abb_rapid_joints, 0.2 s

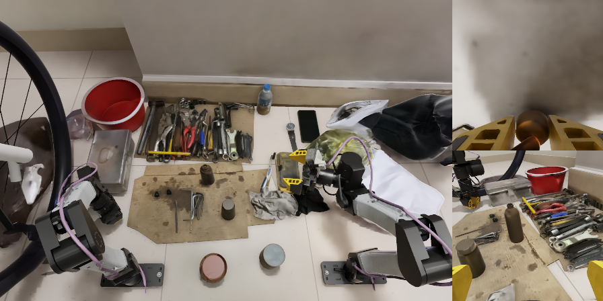R joints 12 80 29 36 -58 -10, 295 -157 192, 33 93 -13, 94 -34 -5, 88. L joints 26 89 44 -46 0 -103, 204 460 20, -1 -1 -100, 78 63 -1, 25. Camera -104 44 994, 51 1 -86, -1 -100 -1
T_ROB_R: MoveAbsJ [11.6,79.6,28.8,35.9,-58.1,-10.1], vmax, fine, tool0;
T_ROB_R: g_MoveTo 87.5;
T_ROB_L: MoveAbsJ [26.4,88.8,44.1,-46.2,-0.1,-102.8], vmax, fine, tool0;
T_ROB_L: g_MoveTo 25.1;

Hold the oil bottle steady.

T_ROB_R: MoveAbsJ [20.9,97.0,40.4,44.5,-57.9,-10.3], vmax, fine, tool0;
T_ROB_R: g_MoveTo 87.9;
T_ROB_L: MoveAbsJ [20.7,83.3,52.6,-59.6,-0.2,-104.1], vmax, fine, tool0;
T_ROB_L: g_MoveTo 0.0;
